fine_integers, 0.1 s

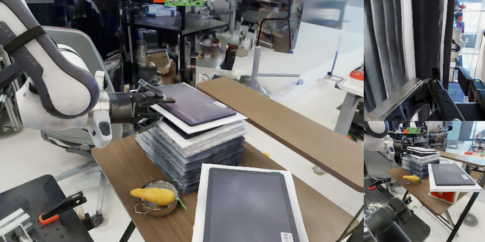R 617 154 199, 97 -11 -23, 23 -1 97, 32. Camera 240 -432 572, 50 70 -51, 81 -58 0
61681,15418,19862,14232,12907,10049,3182

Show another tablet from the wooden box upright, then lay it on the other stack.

60710,15582,19683,15278,14355,8771,3156
